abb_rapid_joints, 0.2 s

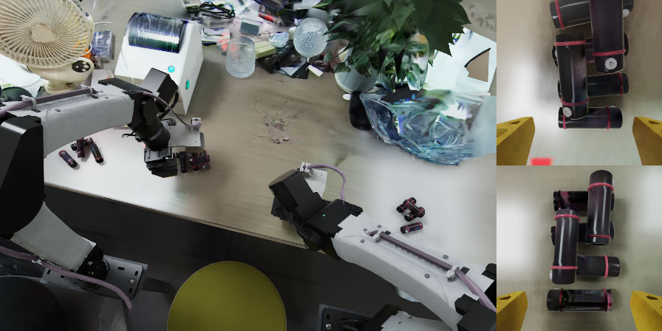R joints 49 87 41 -23 23 45, 246 -113 41, 50 0 -86, -1 -100 0, 72. L joints -11 98 59 -46 9 59, 298 217 40, 6 -17 -98, -94 -33 0, 71. Camera 7 1 713, 42 3 -91, 20 -98 6
T_ROB_R: MoveAbsJ [48.7,87.5,41.0,-22.9,22.8,45.0], vmax, fine, tool0;
T_ROB_R: g_MoveTo 71.9;
T_ROB_L: MoveAbsJ [-11.3,98.3,58.9,-45.5,9.0,59.2], vmax, fine, tool0;
T_ROB_L: g_MoveTo 70.7;

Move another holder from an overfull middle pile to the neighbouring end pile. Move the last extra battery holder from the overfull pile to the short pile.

T_ROB_R: MoveAbsJ [49.3,90.7,38.2,-17.9,22.3,44.7], vmax, fine, tool0;
T_ROB_R: g_MoveTo 71.8;
T_ROB_L: MoveAbsJ [-11.1,100.2,55.7,-41.7,8.9,59.2], vmax, fine, tool0;
T_ROB_L: g_MoveTo 71.9;
